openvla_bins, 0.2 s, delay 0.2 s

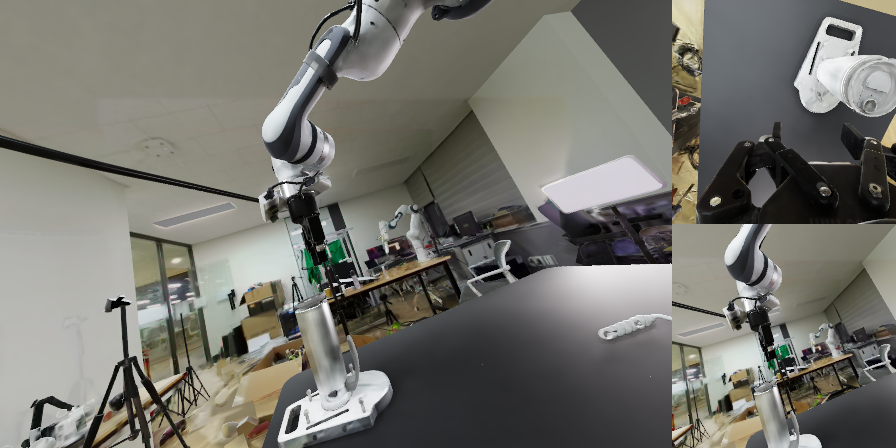R -39 93 465, 32 92 -22, -26 31 91, 67. Camera 330, -32 -92 21

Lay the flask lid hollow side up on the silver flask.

done
